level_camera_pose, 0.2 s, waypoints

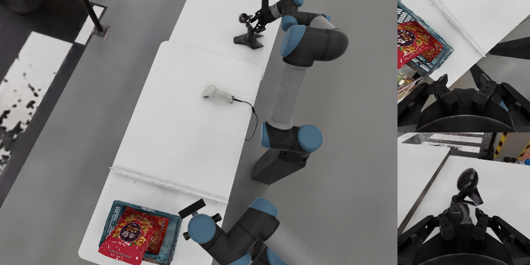R 295 1368 1046, -64 77 4, 9 3 100, 62. L 12 1114 -19, 3 100 0, 87 -2 49, 85. Camera 1425, 0 96 29, 100 0 0
R574842512436577504509503600062 L503778245503600500587498549085

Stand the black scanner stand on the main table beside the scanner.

R573843512436577505510503599022 L503779245
